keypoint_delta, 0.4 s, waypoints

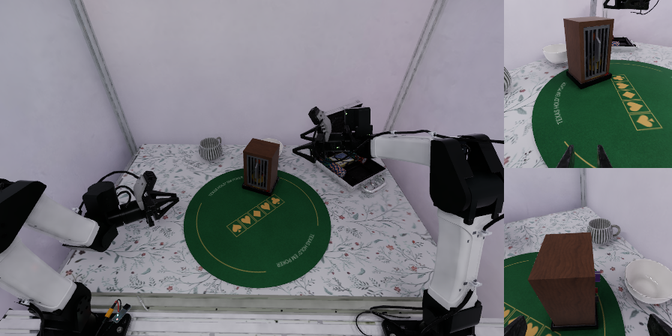R 158 447 652, -88 29 38, 41 2 91, 95. L -238 532 485, 82 15 56, 56 0 -83, 18. Camera 655, 0 65 76, 100 0 0

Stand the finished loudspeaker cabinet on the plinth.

R517498499500499493494496496 L500500500497500504502500496
